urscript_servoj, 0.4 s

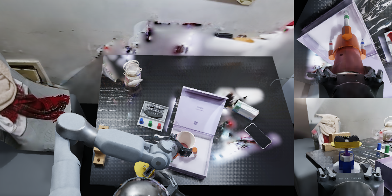R joints -71 29 -43 107 18 31 16, 241 -52 52, 61 76 -21, 78 -63 0, 76. L joints -7 -74 72 -112 69 -18 60, 392 -193 162, 45 -48 -75, 73 69 0, 82. Camera -31 -5 1344, 49 0 -87, 3 -100 1
servoj([-1.2413, 0.4996, -0.7473, 1.8677, 0.3174, 0.5379, 0.2869]) # right
rq_move(65) # right
servoj([-0.1189, -1.2914, 1.2642, -1.9571, 1.2089, -0.3179, 1.0439]) # left
rq_move(50) # left

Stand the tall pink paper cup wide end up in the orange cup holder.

servoj([-0.1005, -1.2903, 1.2591, -1.9521, 1.2241, -0.3230, 1.0436]) # left
rq_move(67) # left
